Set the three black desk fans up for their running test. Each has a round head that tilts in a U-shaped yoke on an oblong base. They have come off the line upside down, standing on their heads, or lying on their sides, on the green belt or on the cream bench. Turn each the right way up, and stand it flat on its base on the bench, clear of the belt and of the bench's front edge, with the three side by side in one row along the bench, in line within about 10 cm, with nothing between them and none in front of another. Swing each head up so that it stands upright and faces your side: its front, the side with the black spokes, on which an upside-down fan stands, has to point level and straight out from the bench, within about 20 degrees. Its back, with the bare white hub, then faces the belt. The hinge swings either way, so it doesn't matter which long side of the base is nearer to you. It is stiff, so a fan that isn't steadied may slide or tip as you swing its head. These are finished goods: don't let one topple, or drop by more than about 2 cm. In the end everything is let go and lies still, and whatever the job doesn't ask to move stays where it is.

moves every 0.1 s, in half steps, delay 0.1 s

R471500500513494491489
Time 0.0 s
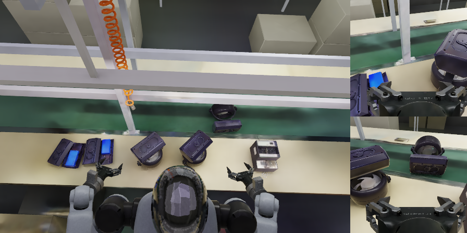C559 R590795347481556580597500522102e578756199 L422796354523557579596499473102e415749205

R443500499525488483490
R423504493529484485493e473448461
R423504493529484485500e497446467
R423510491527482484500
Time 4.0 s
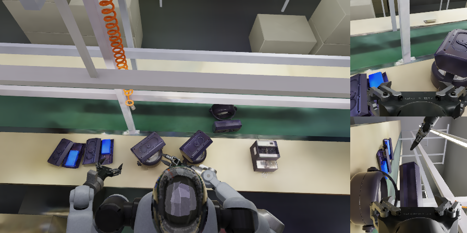C559 R483796357410499544503400502092e612777262 L422796354523557579596499473102e415749205

R488500507505504496500
R491500506503504495500
R494498501
R497496498
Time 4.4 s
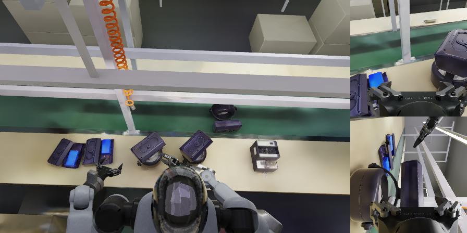C559 R481796358411500546500400500092e611778262 L422796354523557579596499473102e415749205

hold
hold
R473498509
R452500519
R462498518
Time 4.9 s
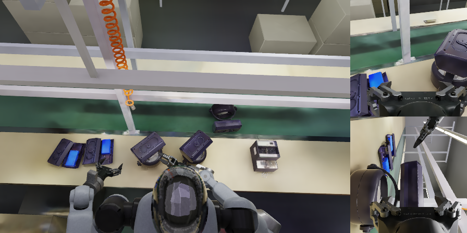C559 R478796359411500546500400500092e609779262 L422796354523557579596499473102e415749205

R472502518
R474504519
R473500516
R479502515
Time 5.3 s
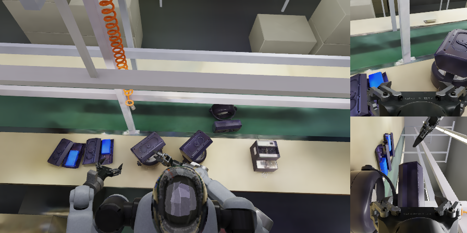C559 R471796362411500546500400500092e603783266 L422796354523557579596499473102e415749205

R482502512
R486502510
R489502510
R490504508
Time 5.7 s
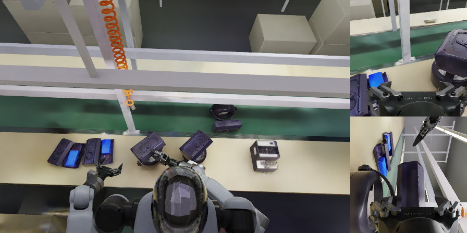C559 R468796364411500546500400500092e600785268 L422796354523557579596499473102e415749205

R490504508
R490504508
R493502507
R497502505
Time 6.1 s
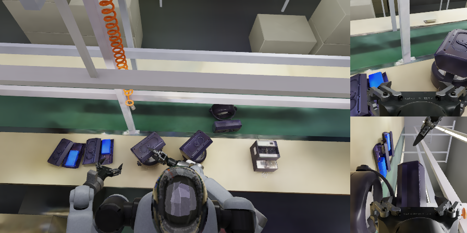C559 R466796365411500546500400500092e598786269 L422796354523557579596499473102e415749205

hold
hold
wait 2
R501500503500502500460
R501500503502502501460
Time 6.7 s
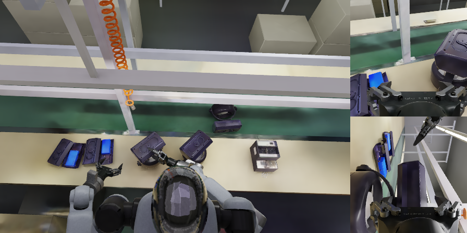C559 R466796366411500546500400500087e598786269 L422796354523557579596499473102e415749205

R500500500500500500460
R499496497499500502460
R499494497501500503460
R499494497501500503460
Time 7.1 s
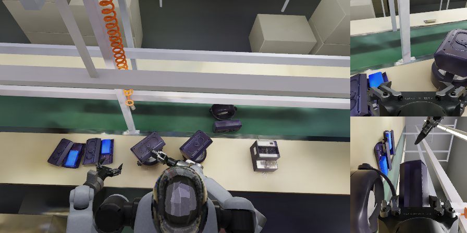C559 R466797366412500547500400500062e598786269 L422796354523557579596499473102e415749205

R498494499502500501460
R500480500497500498490
R501466498493500496490
R503454499495502497490
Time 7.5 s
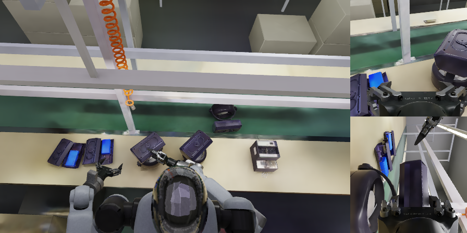C559 R466797365412503547498400503062e598786269 L422796354523557579596499473102e415749205

R504446500497502498490
R502458501
R501474503
R501486506
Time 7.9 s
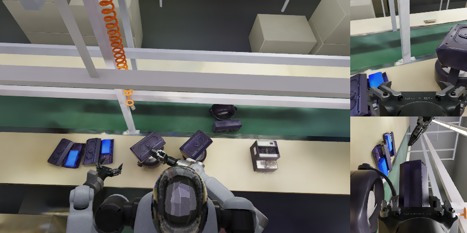C559 R466791365412507547495400507062e599785269 L422796354523557579596499473102e415749205

R502488504
R502488504
R501490503
R499492502
R499496502
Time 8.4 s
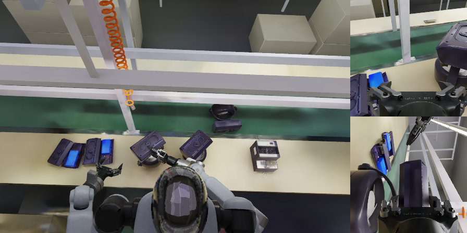C559 R466790365412506547496400506062e599785269 L422796354523557579596499473102e415749205

hold
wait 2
R506488499487504491490
R510476495474506481490
R513466491470504480490
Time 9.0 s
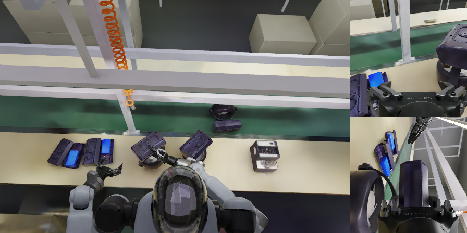C559 R468790365414518548489402517062e599785271 L422796354523557579596499473102e415749205

R513472491471504482490
R515488495471504479490
R512496496470502480490
R509498504469500482490
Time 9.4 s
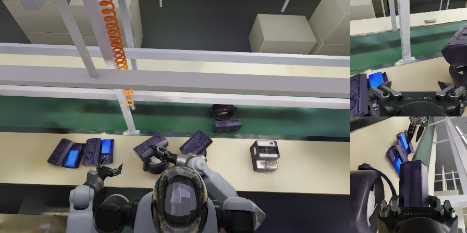C559 R471788363420542543475412540062e596786278 L422796354523557579596499473102e415749205

R511504509469500482490
R509510515470498480490
R510518518468498479490
R505522522465496480490
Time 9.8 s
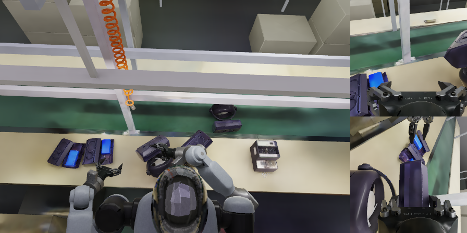C559 R472789364426559532465425557062e590786291 L422796354523557579596499473102e415749205

R504524524464494482490
R503528525464492482490e494450608
R502530527465492480490e500438610
R507538530467490477490
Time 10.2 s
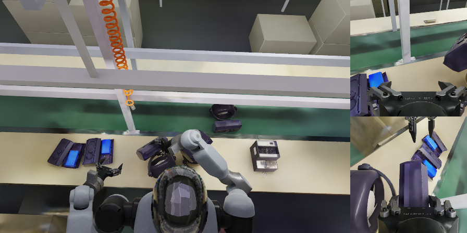C559 R472792367432573511454446570062e584780311 L422796354523557579596499473102e415749205

R500538526466490478490
R495538518464490479490e471438586
R499538516465490477490e487414594
R511542519468494472490
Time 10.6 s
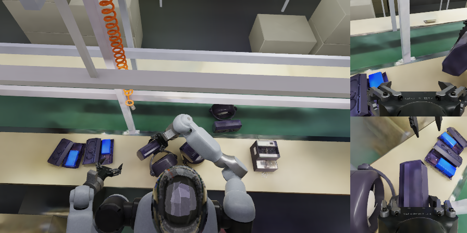C559 R470798370442581487442470576062e579768328 L422796354523557579596499473102e415749205

R515544514467498469490
R520540506470508469490e480416564
R529536507477516466490
R538530503485524469490
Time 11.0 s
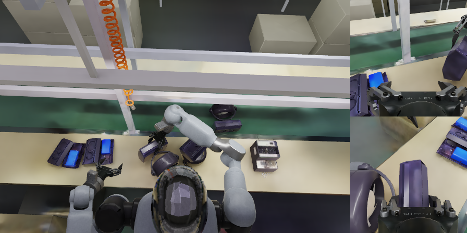C559 R471804372458586471440497580062e576752343 L422796354523557579596499473102e415749205

R537522495488528471490
R540528490490528475490e522462514
R540532490491524477490e526464512
R540530493493518481490
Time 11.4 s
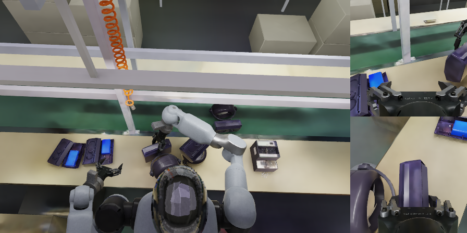C559 R477810371469591473460514591062e577745346 L422796354523557579596499473102e415749205

R525526495495510490490
R515524495495506497490e508484505
R513526494495504497490e509478508
R522520500497504493490
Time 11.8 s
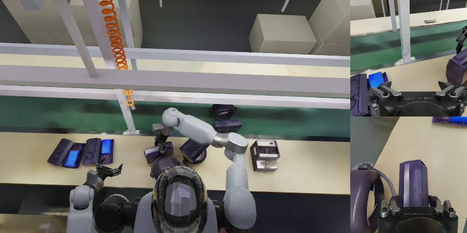C559 R478815370471592473464516592062e578742347 L422796354523557579596499473102e415749205

R518516502496504495490
R514516497495504497490
R512518496495504497490e503474509
R510518495495504497490e504466512
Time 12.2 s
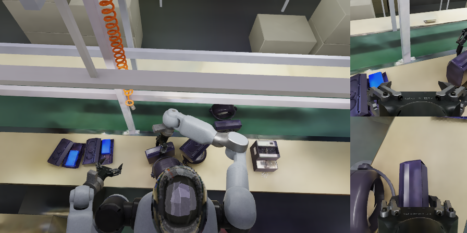C559 R478817370471592473467517593062e579740348 L422796354523557579596499473102e415749205

R518512502496502495490
R515508503
R511502498
R509502497
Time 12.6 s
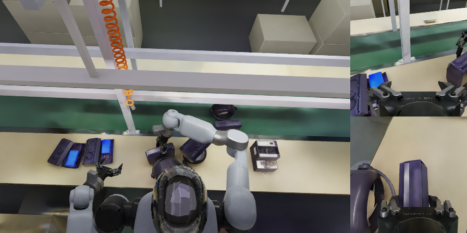C559 R479819371472592473467517593062e579737349 L422796354523557579596499473102e415749205

R508502498
R507502500
R504502500
hold
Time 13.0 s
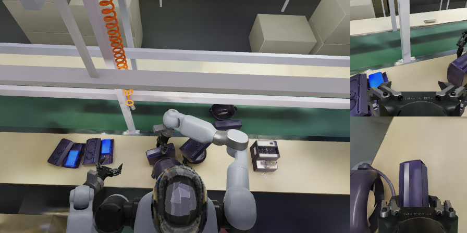C559 R480819371473592472468519593062e579737349 L422796354523557579596499473102e415749205

hold
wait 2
R501500498500500500540
R501500498500500500540
R502502501500500500535
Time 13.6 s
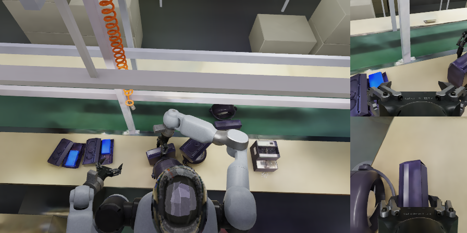C559 R480819370473592471468519593085e579737349 L422796354523557579596499473102e415749205

R502502501501500498516
hold
hold
hold
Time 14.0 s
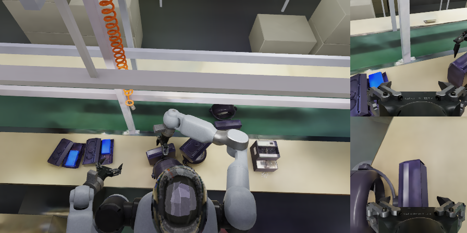C559 R481819371473592472468519593101e579736349 L422796354523557579596499473102e414749205

hold
R506474509 L510498499498504499500
R515446517 L517498499497508498500
R519428526 L522496500495512497500e449474512
R516450520e516442513 L514496500497508498500e451466509
R523458505506500506500e542442501 L514500497496510500500
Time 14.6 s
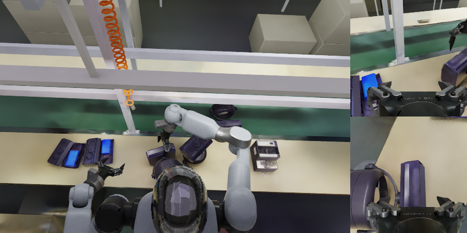C559 R483809373473592471468519593101e582731350 L426795354528558576595496468102e409746207

R543456497513498506500 L525498497492514497500
R554454480518498512500 L527496498492516497500e440468526
R552460464524496515500 L526494500494514498500e439458525
R548470459522496514500e601480451 L519498496494510498500
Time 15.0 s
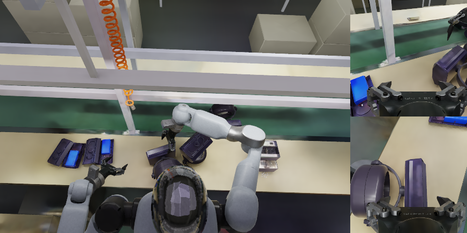C559 R492800372466592483466504594101e598723345 L432794353538561570590492458102e398741211

R545474456521496516500e596480443 L522498495494512498500
R554474454524496515500 L527496496494514498500e448460528
R546480458518496512500 L520496499497510498500e447450527
R546482458522496514500 L522498495496512500500
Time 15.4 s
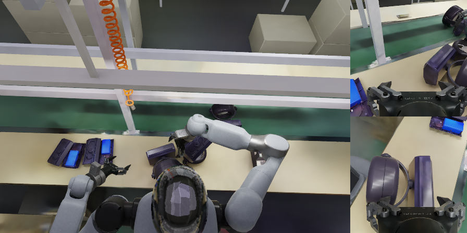C559 R500796365458590495465488593101e616721334 L437793352544562565587489452102e390735216

R554484464529498518500 L529498495494514498500
R542490468518498512500 L523496498496512500500e459464533
R541494469520498510500 L524496496496512500500e453452539
R553492477531500515500 L530498493493516500500
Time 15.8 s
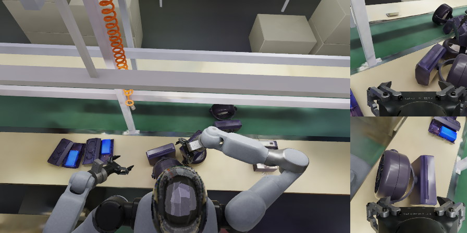C559 R509793360449585510465469588101e631721316 L442792351550564559582486445102e382729222

R570498469532502516500 L539494494494518498500
R567502470531502515500 L542492494494518498500
R566508476531502515500 L543490492494518498500e458456558
R565512480532502513500 L546490492494518498500e456448564
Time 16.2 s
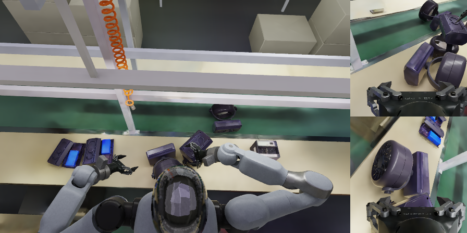C559 R521791357439573531470443577101e643718290 L450791350558566549575482436102e375724231

R566516483532504513500 L547496490496520502500
R566518486532506513500 L550496489497520501500
R565522487530506512500 L553494489496520500500
R566524493530506512500 L552494486496520500500e473470571
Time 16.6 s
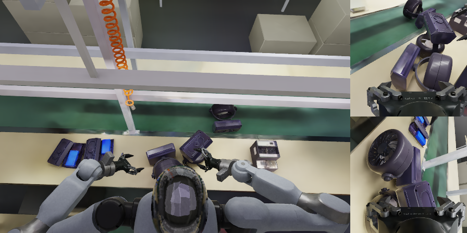C559 R534792355432552551480420556101e646710267 L461790347564567537564480426102e367717246

R563524498530504512500 L553498489497520501500e474466576
R560526499531504511500 L553502491499520502500
R556524503531504511500 L553504491500520500500
R550524504531502511500 L553506491500520500500
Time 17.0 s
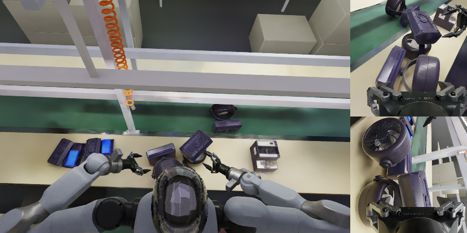C559 R545793356429530563490406533101e646709264 L473789345569568527553479418102e363712261

R538522508530500510500 L547510494500516500500
R529522507525500506500 L540512497501514498500
R519516507520500506500 L531514496501512498500
R512514503511500502500 L516510498500506500500
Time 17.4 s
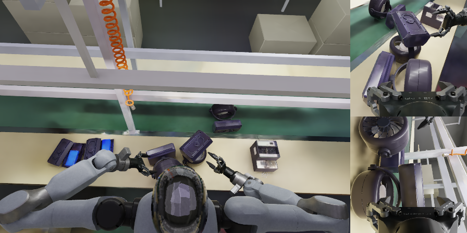C559 R550795358427512567497401514101e646713269 L481791344572567520543480412102e362709274

R507512504509498501500 L513508499500504500500
R504506505511498502500 L516508498500506500500
R505508508508500503500 L517508496500506500500
R504506505508500503500 L513506499500504500500
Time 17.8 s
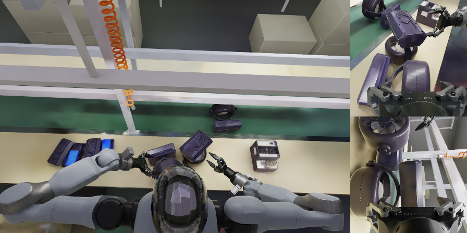C559 R551796359426506567499400507101e646717272 L484792344572567517540480410102e362708281

R504506505508500503500 L511506498500504500500
R503508502506498502500e497518501 L510506499
R502506504507498500500e498518499 L510508499500504500500
R506504506507500500500 L511506498
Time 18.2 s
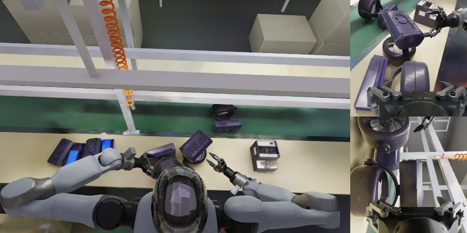C559 R551796359425501567500400502101e645720274 L486793344573567516538480410102e362707284

R502504504 L506504499
R502504501
hold
hold
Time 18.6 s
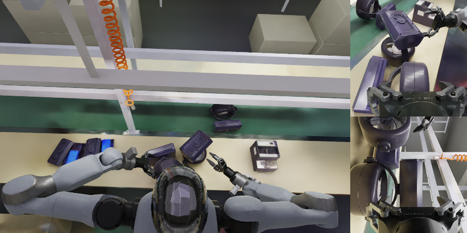C559 R551796360425500567500400500101e645721275 L487793344573567515537480409102e363707288

hold
R485502516 L521520504502502501500
R473504528 L540534509503504502500
R475498527 L531528503
R478498524 L521524504
R477498525 L523524505
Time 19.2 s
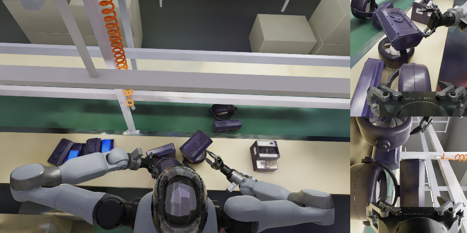C559 R546797364425500567500400500101e644724277 L493798345573567515535482408102e366705299

R476496523 L522524502
R481496519 L517518504
R483498515 L512514503
R487496513 L509512504
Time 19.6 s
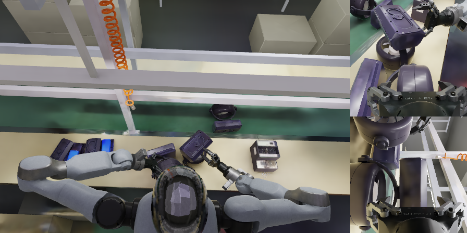C559 R542797367425500567500400500101e644727280 L498802345573567515536482408102e368705307

R491498511 L509510504e513488528
R491498511 L507508504e513486528
R491498511 L505508503
R492498512 L507508504
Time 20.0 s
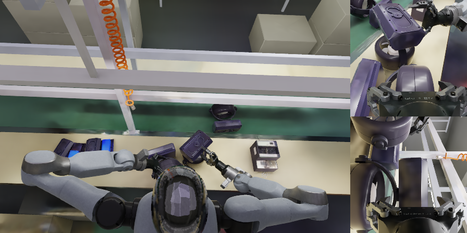C559 R540797369425500567500400500101e643728282 L500805346573567515536482408102e371704312

R493498510 L508506503
R498498506 L503502502
R501498503 L500500504
L500498504
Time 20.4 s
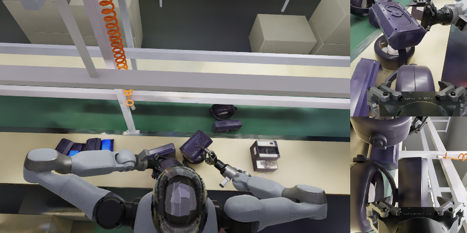C559 R539797370425500566500400500101e643729282 L500806346573567515536482408102e372704314

hold
hold
hold
R501500503499502502460 L502500501500500500460
R502500501499502502460 L500500500500500500460
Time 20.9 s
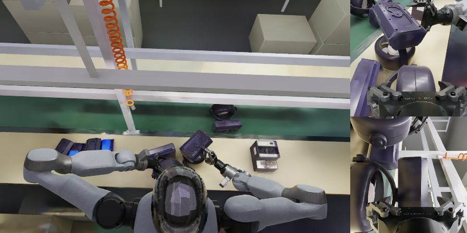C559 R539797371426500567500400500096e643729282 L500805346573567515536482408097e372704314

R498500499500500500460 L500500500500500500460
R497500498500500500460 L500500500500500500460
R498496499502500501460 L500500500500500500460
R498496499502500501460 L500500500500500500460
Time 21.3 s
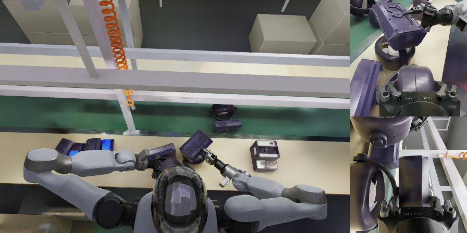C559 R539797371426500567500400500063e643729282 L501805346573567515536482408078e372704314

R498496499502500501460
R498488503498500499490 L495470504503502502490
R497478505 L493442507508502503490
R500478504 L502448508507502500490
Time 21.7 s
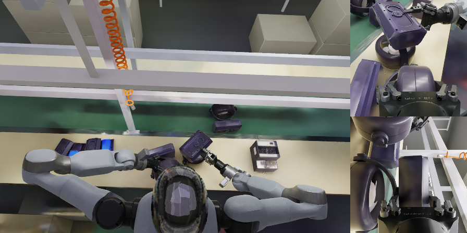C559 R539797371426502567499400501063e643728282 L499803346571569515536483408078e371703312

R500474507500502500490 L508448503506504499490
R500472507499502497490 L503446502506504499490
R500468507 L505442508508502498490
R499476509 L505464503506502499490
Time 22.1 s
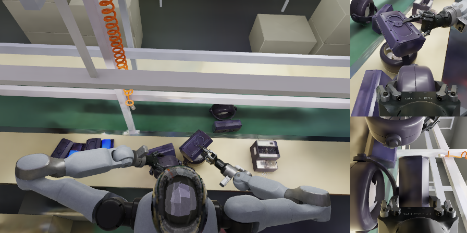C559 R539794371426504568497400503063e644725280 L498793348570569517534488407078e368701306

R500480507500500500490 L506468502506502499490
R498482506 L503468502
R500476507 L505466503506502499490
R498480506 L506470502
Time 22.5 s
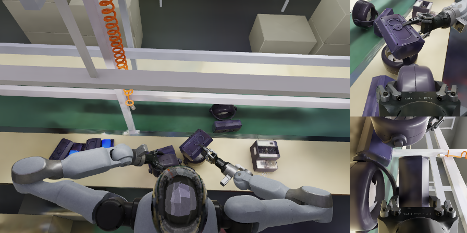C559 R539793371426506567496400504063e644724279 L498789348570569518534489407078e367701303

R501482506500502500490 L506474502
R500484507 L505476503504502498490
R500482507 L504478505
R500482507 L504478505
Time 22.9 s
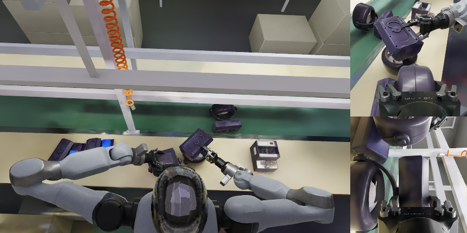C559 R539791371427506568496400505063e645723278 L497786348570569518533490406078e367701302

R500484504 L503478502504502498490
R500486504 L506480502e499488497
R500488504 L505486503e502486501
R501488506 L506490502
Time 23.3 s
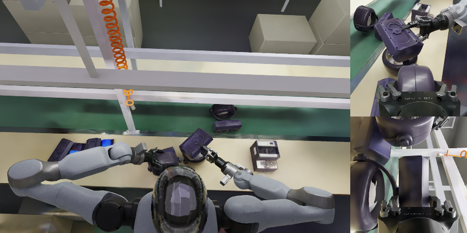C559 R539791371427506568496400505063e645723278 L497784349570569518533491406078e366700301

R501488506 L504492500
R500490504 L507492500
R499494502 L507492500
L504494500
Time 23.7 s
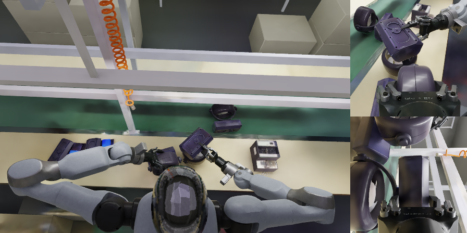C559 R539790372427506568496400505063e645722278 L497784349571568518532491406078e366699301

L502496501
hold
hold
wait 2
R500490514489504488490 L490486512512504503490
